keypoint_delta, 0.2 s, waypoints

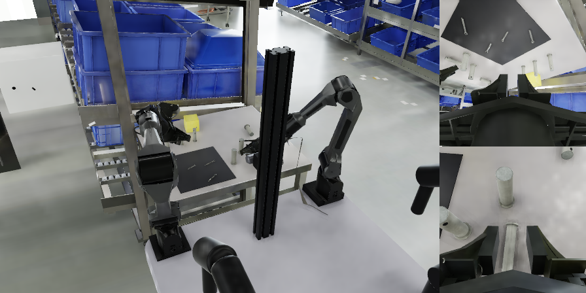R 128 824 1180, -32 72 61, 88 -1 47, 30. L -159 702 1070, 23 77 59, -93 0 36, 15. Camera 870, 0 56 83, 100 0 0

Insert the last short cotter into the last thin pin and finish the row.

R498532499495500497503501501 L500499500496501501505501498
